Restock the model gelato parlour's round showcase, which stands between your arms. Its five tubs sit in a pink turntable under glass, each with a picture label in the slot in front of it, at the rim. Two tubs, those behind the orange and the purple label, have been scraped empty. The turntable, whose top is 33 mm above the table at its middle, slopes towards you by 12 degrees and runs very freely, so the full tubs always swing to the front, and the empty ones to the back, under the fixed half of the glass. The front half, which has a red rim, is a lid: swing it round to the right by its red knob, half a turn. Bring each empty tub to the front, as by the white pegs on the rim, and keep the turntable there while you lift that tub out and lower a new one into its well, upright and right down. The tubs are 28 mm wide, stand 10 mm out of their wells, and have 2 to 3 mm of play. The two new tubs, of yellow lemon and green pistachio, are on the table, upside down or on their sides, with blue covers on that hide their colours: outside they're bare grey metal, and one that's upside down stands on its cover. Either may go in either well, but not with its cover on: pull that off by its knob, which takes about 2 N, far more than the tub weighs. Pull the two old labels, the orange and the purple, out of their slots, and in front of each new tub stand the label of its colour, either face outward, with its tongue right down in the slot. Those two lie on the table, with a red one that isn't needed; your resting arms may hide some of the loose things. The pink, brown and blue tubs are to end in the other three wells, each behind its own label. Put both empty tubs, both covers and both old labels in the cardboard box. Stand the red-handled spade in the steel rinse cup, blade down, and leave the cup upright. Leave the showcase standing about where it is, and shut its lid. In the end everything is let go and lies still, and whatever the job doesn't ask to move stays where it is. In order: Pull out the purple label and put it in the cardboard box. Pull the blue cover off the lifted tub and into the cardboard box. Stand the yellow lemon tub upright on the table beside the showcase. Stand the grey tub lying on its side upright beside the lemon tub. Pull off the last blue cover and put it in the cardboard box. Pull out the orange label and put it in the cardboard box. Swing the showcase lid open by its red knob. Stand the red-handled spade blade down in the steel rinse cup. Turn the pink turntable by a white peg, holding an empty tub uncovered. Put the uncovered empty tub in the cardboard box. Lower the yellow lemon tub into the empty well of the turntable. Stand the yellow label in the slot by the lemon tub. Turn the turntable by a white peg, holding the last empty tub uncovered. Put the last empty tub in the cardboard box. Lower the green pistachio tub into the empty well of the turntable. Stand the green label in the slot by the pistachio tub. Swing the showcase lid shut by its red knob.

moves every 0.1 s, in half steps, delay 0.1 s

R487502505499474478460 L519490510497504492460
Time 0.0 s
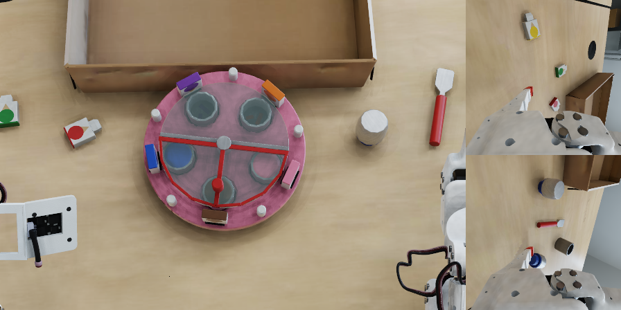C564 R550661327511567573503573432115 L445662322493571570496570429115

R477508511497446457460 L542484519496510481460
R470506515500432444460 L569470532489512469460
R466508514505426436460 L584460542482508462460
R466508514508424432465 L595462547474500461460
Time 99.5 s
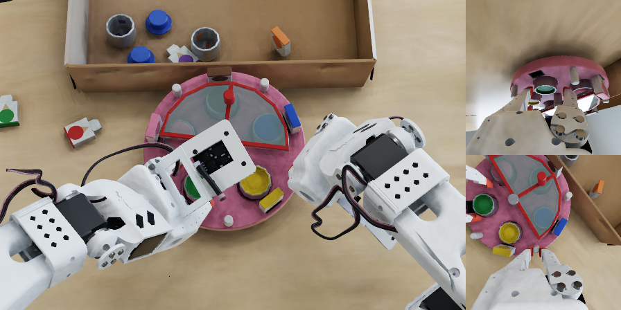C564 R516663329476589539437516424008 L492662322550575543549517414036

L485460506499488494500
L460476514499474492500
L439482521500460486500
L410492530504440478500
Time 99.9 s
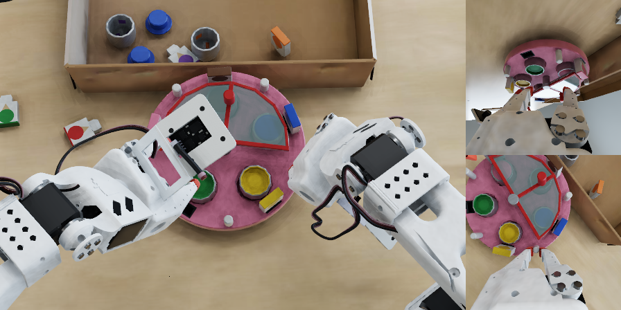C564 R516663329476589539437516424008 L486656324548571552562514423036

L389496538509424473500
L381510539513418471500
L381520539517416472500
L394544530513428477500
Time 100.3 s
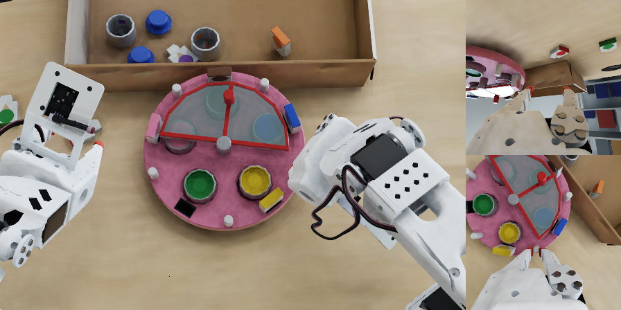C564 R516663329476589539437516424008 L461658332522558578596502471036

L409558524508440483500
L438552515503460488500
L461540508501474492500
L481518504503488494500
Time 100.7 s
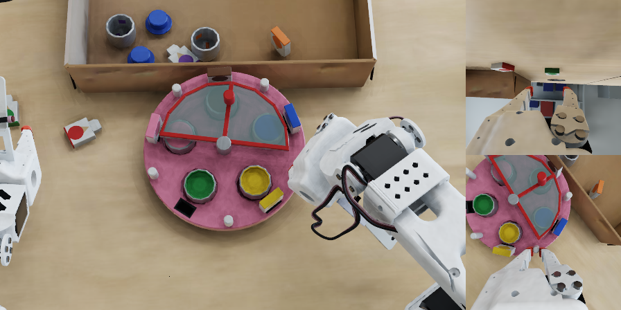C564 R516663329476589539437516424008 L447667337501550586600494503036

L494508497
hold
hold
hold
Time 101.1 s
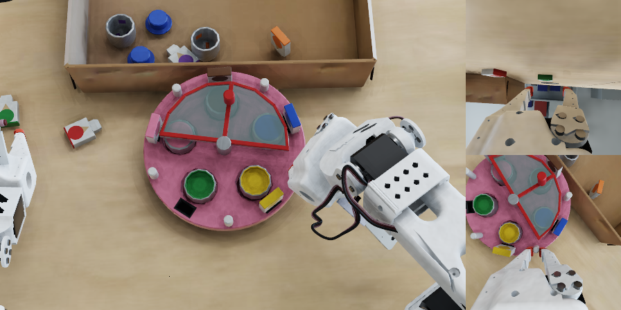C564 R516663329476589539437516424008 L446668336500551586600493504036

hold
R491502487500486498494 L500504520
R483504472502474496494 L500512536502498498500
R480506467499468492494 L500514536
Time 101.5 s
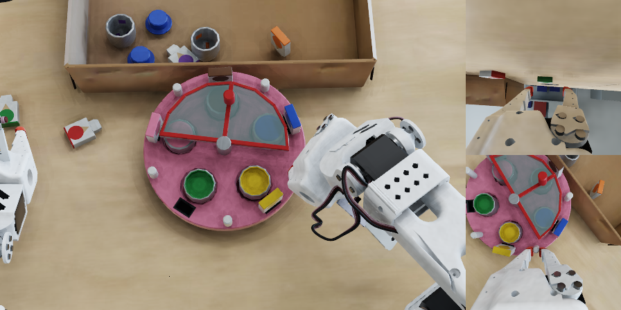C564 R515663327474589538441517421008 L446669340500551586600492505036

R483508470495468487494 L499514530
R485508476494468485494 L499510522
R484506482494468483494 L500506516
R491504491495480489494 L497502510502502504476
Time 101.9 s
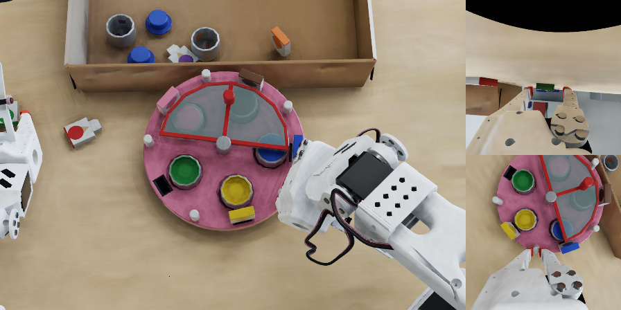C564 R511665321474592529463518409008 L446672344499551586600492505036

R498502498498494496494 L493500505501502508476
L496500502499502506483
L500498502502502504491
L510478501499508506491
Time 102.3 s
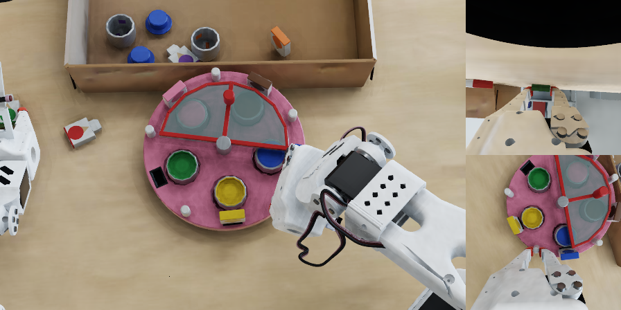C564 R510665321474593528466518408008 L445672344498551586600494505021

L516458500499512510491
L529446493500538538490
L536448486498558566490
L544450481497570576490
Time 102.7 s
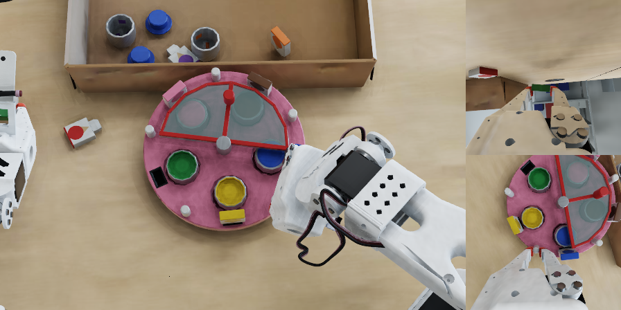C564 R510665321474593528466518408008 L448664342502554584596522484021

L545450479499572578490
L543454479503574577490
L543460479506576575490
L545470477508576573490
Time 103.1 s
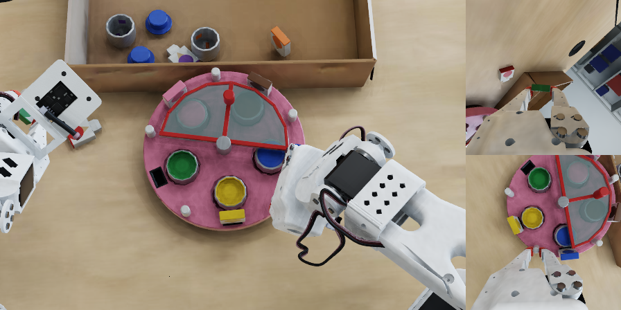C564 R510665321474593528466518408008 L457655337513560579541569440021

L543478477510578572490
L541486476510580572490
L543490477512580570490
L543496475512582568490
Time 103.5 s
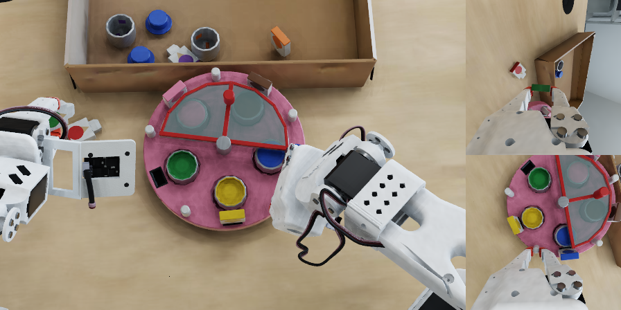C564 R510665321474593528466518408008 L464653334521565573474576440021

L541502475512584570490
L539502474515586566490
L539500474517586562490
L541498475519588561490
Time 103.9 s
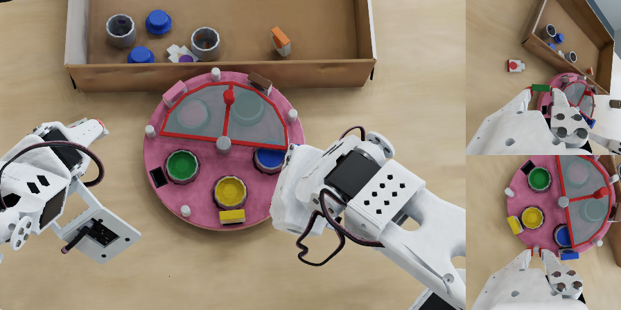C564 R510665321474593528466518408008 L472653329530569566416552484021

L539498474521588559490
L539500474524590557490
L539500474524590555490
L537504476525586549490
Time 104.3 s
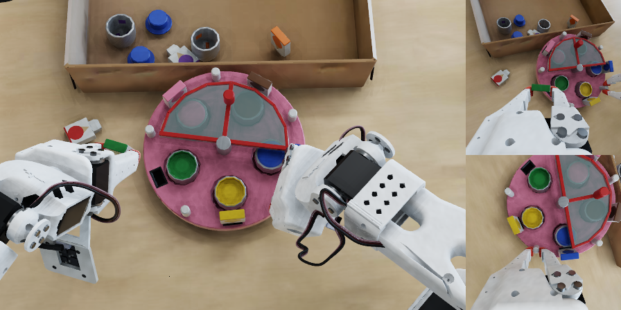C564 R510665321474593528467518408008 L481653323538574556415504553021

L537504480527580543490
L528518483519558530490
L518528486510538519490
L511536493505522513490
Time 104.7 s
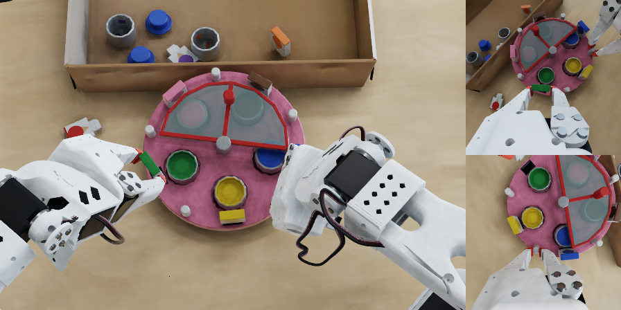C564 R510665321474593528467518408008 L484656321541576551439482577021

L508538499503512506490
L504522496502508504490
L503508494
L504500496
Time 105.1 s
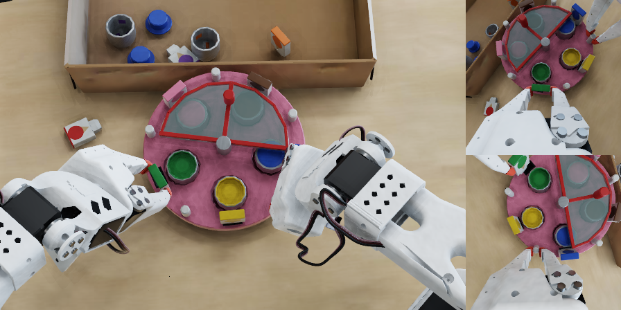C564 R510665321474593528467518408008 L485661321541576550442479579021

L504500496
L505500494
L504500496
L504500496
L505502494
L505502494
L504500496
L504500496
L504500496
L504500496
L496498504509512509490
L488498513516518516490
L493498509511512509490
L498498504504504502490
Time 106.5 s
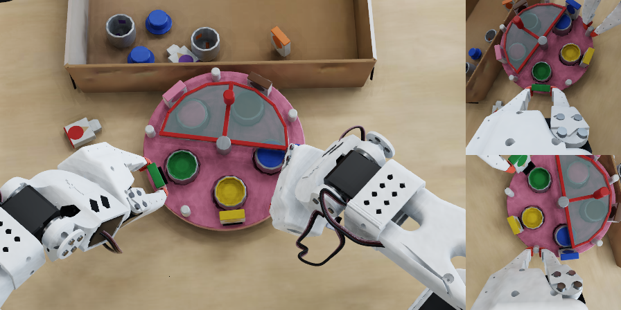C564 R510665321475593528467518408008 L484661322540576551451471582021

hold
hold
L502506502
L502512502
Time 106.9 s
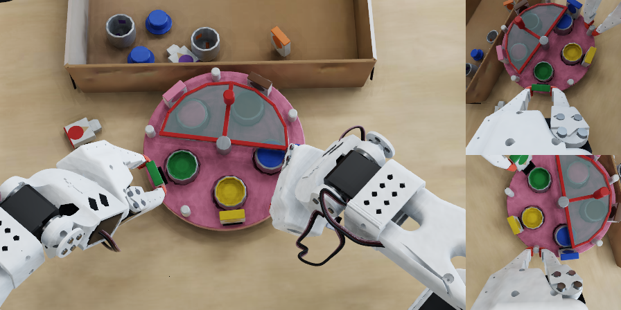C564 R510665321475593528467518408008 L484661322541575552451470582021

L500518502
L498520502502500502490
L498514502
L498508498
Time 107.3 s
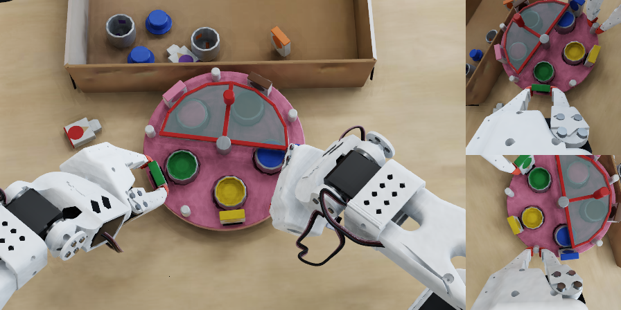C564 R510665321475593528467518408008 L484664323541574553451469581021

L500504498
hold
hold
L500504498
L500504498
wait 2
L498500500498500502514
L498498502498498502511
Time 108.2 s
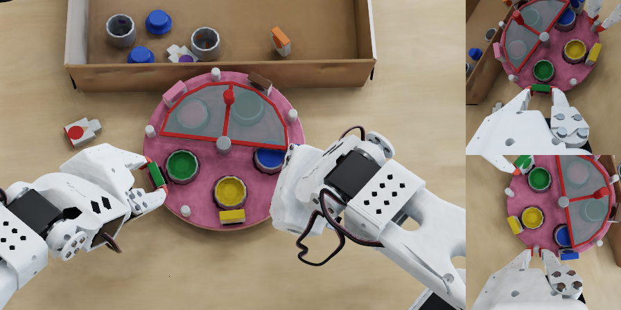C564 R510665321475593528467518408008 L484664323541575553451469581023

L494478497500498500508
L491458489502500498500
L476454495499482492500
L461462504491462489500
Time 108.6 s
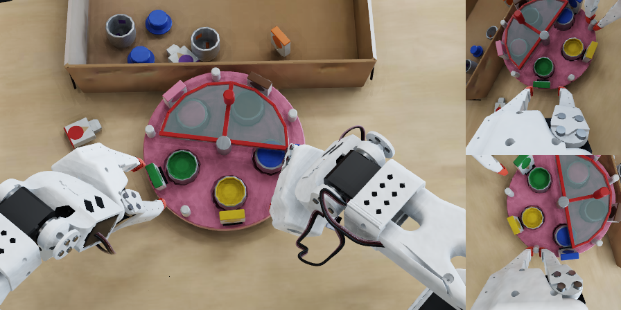C564 R510665321475593528467518408008 L481660322538577552448471581031

R487502490499474490494 L436472515484436484500
R474504483496448479494 L417474521482418480500
R464506480497440477494 L417480521482414480500
R462504482498444482494 L421486519482418482500
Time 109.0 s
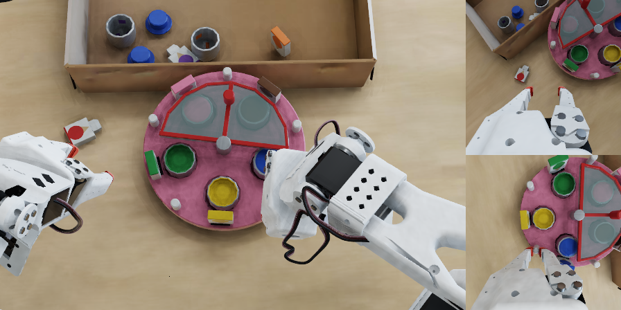C564 R506665318478596520497520402008 L466655325518581556411489545031

R457502489499466494494 L442490514487438486500
R452500495500486504494 L461490510493458489500
R454502497500494504494 L481492504497478494500
R458502499498494500494 L494496499498492498500
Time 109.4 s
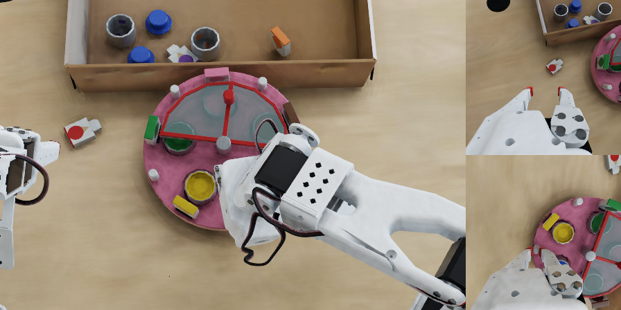C564 R497666316478596515517519403008 L457653328506583556401497515031

R459500507
R458498513
R467498520500508502494
R477496528500512502494
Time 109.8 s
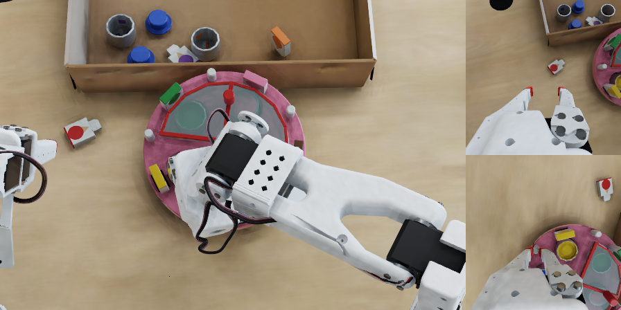C564 R488666320477596514518519403008 L457653328506583555401498515031

R476494533500518504494
R472492535499520506494
R478492536501524508494
R484492536501528512494
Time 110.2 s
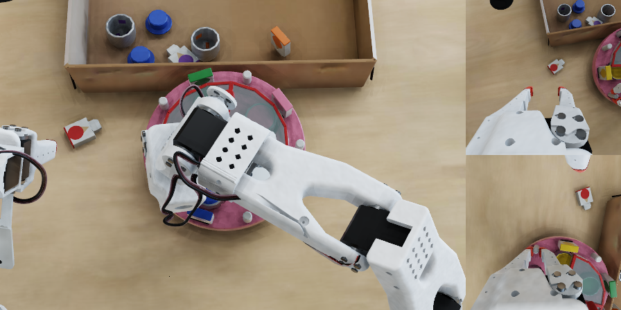C564 R483665325476596516507519402008 L457653328506583555401498514031

R494494521501518508494
R499496510500506504494
R494494495502500504514
R489494487501496506512
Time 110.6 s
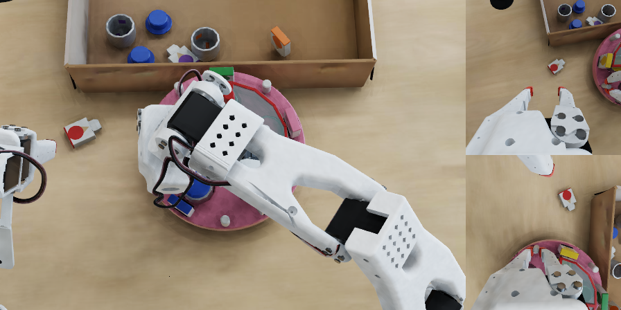C564 R482664328474595518500519402008 L457653328506583555401498514031

R492476485502496504509
R496458485500498502500
R499442490503500508500
R499438494508502517500
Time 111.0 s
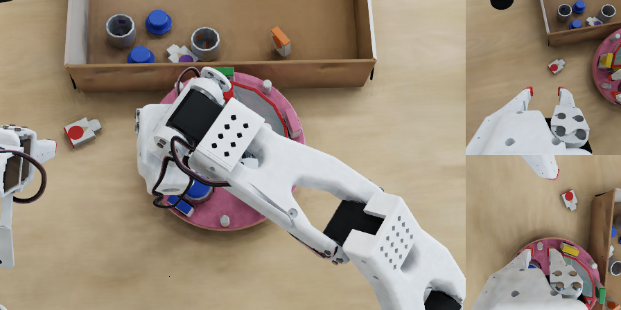C564 R483659326474595518502519402018 L457653328506583555401498514031

R524442519506522517500
R550446542504542515500
R568464560502560514500
R571478562502566516500
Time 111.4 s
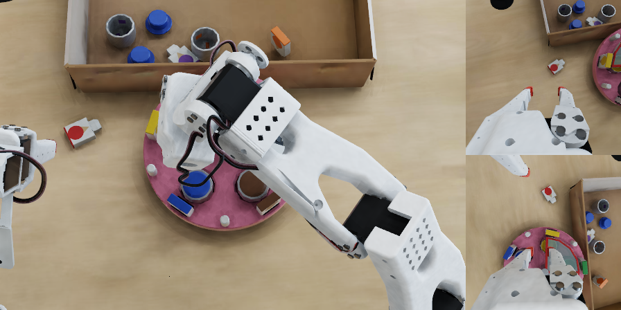C564 R493651334473592527471519406018 L457653328506583555401498514031

R555492551502552514500
R540502535503538510500
R520512520503520508500
R507516513504508504500
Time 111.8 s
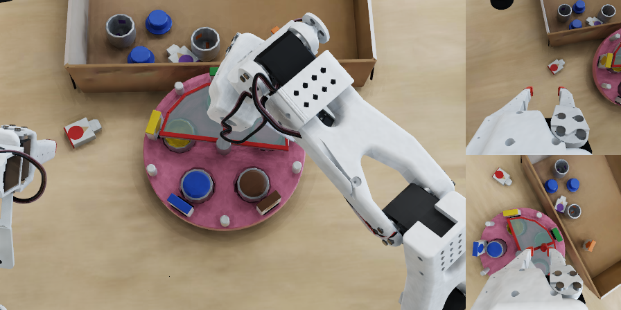C564 R499654340476592532451517415018 L457653328506583555401498514031

R499510506504504504500
R499504506504504504500
R505500507502506504483
R509498509500510502483
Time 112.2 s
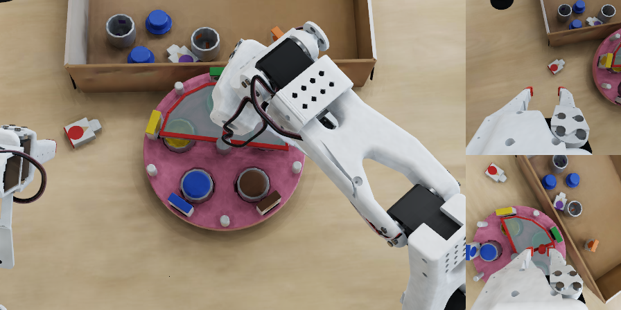C564 R500656341477592533449517416011 L457653328506583555401498514031

R504496504500506502490
R500492504502504504492
R512490497504508504492
R527488493505512509492
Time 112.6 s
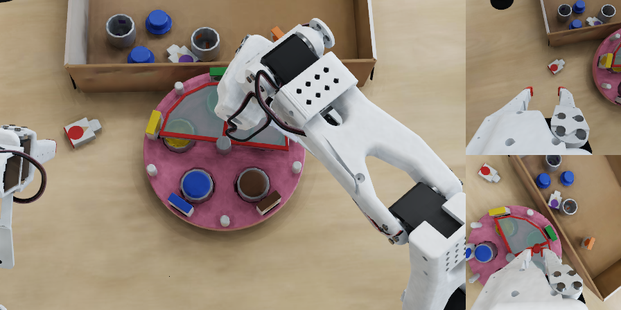C564 R502656341477592533446517417010 L457653328506583555401498514031

R534492484505512507492
R531496475504508504492
R518498466504496502492
R507498458504488502492
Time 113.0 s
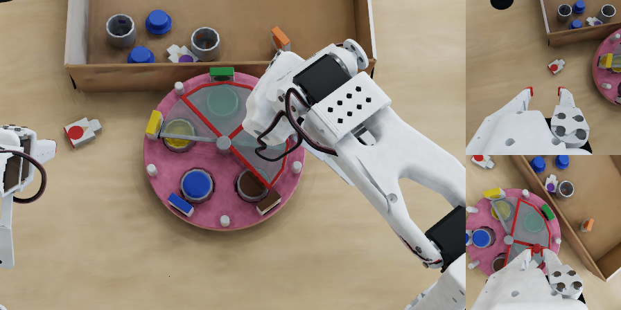C564 R508657337478591534443517419010 L457653328506583555401498514031

R503500460504484502492
R498500464506484503492
R486498464506478503492
R478500463506472503492
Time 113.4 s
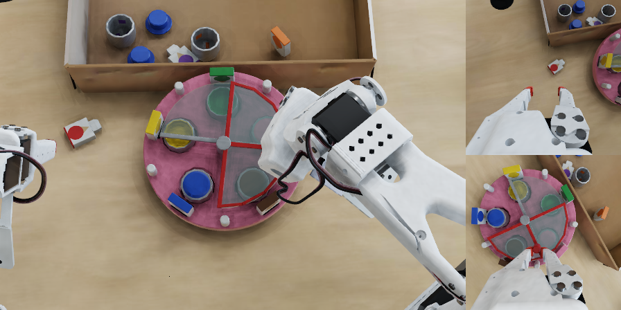C564 R509659329477592531451517414010 L457653328506583555401498514031

R470502466504470502492
R465504472504470500492
R458500481506472503492
R453494489506476505492
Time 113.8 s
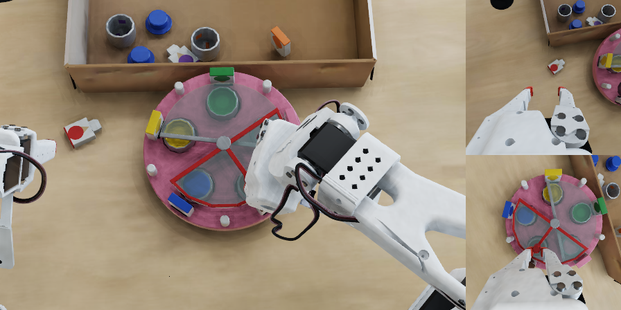C564 R503660323472592527470518406010 L457653328506583555401498514031

R458494493504482504492
R466494500504488504492
R478494499504492504492
R490492501504496504492
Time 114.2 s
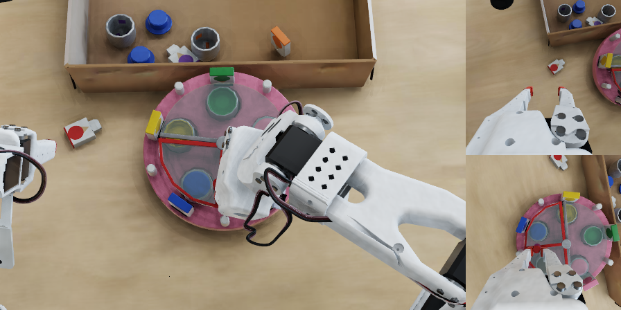C564 R498660322470592524478518404010 L457653328506583555401498514031

R492492499504498504492
R492494499
R492494499504498504492
R492494499504498504492
R492492501504498504492
R492494499504498504492
R492494499504498504492
R492492501504498504492
R492494501
R492494499504498504492
R492494499504498504492
R492490497504496504514
R491488495503496506507
R500470496501504506500
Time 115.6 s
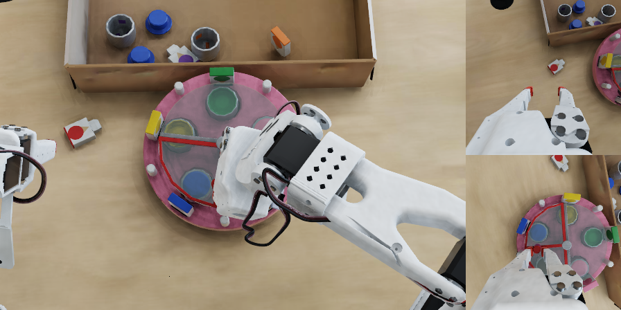C564 R497660322469592524479518404017 L457653328506583555401498514031

R514450500501512506500
R549452512501536510500
R580464519500560516500
R609478531503586523500
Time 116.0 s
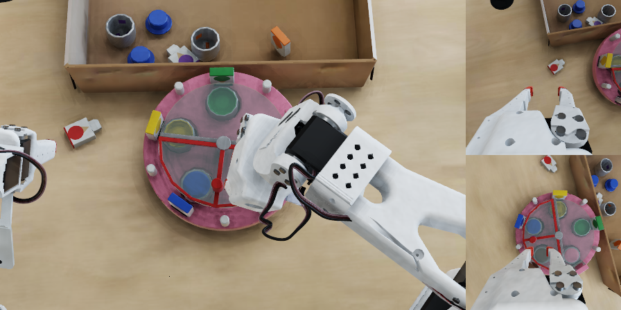C564 R508653324471590533451516414017 L457653328506583555401498514031

R624486538509602527500
R623496536513604526500
R615502531513600524500
R584504522512574517500
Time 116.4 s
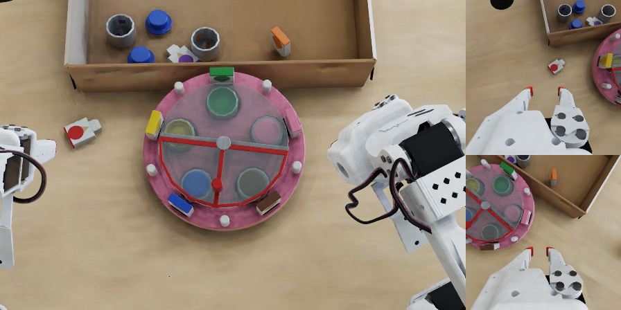C564 R533653331490585551406508467017 L457653328506583555401498514031

R557502515511550511500
R527498509509526507500
R507494505507508505500
R500492504508502503500
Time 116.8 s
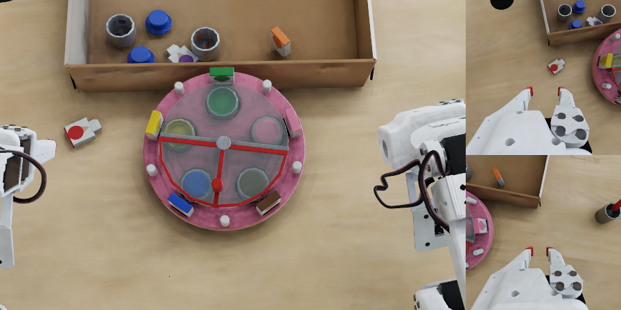C564 R538654332496584553402506482017 L457653328506583555401498514031

R500492504508502503500
R500492504508504503500
R500492504508502503500
R500492502506502503500
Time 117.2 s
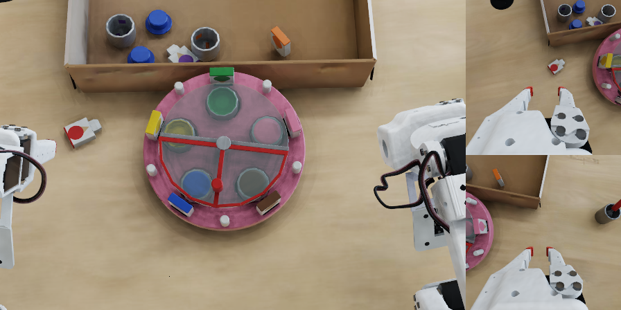C564 R538654332495584554402506483017 L457653328506583555401498514031

R500494502506502503500
R500494502506502503500
R500492502506502503500
R500494502506502503500
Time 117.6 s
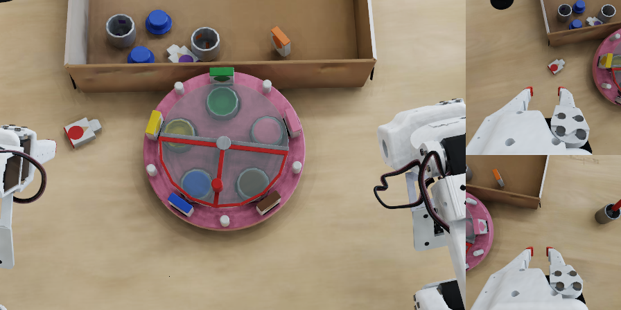C564 R538654332495584554402506483017 L457653328506583555401498514031

R500492502506502503500
R500492502506502503500
R500494502506502503500
R500494502506502503500
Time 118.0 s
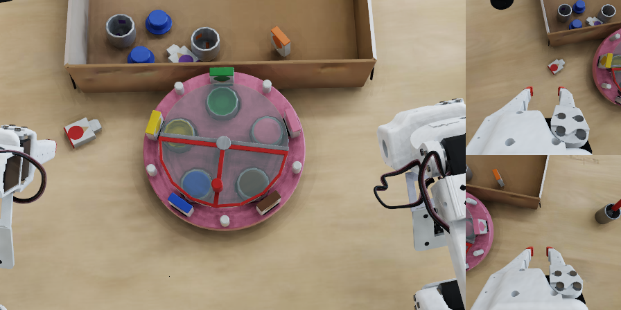C564 R538654332495584554402506483017 L457653328506583555401498514031

R500492502506502503500
R500492502506502503500
R500494502506502503500
R500494502506502503500
R500492502506502503500
R500492502506502503500
R500494502506502503500
R500494502506502503500
done
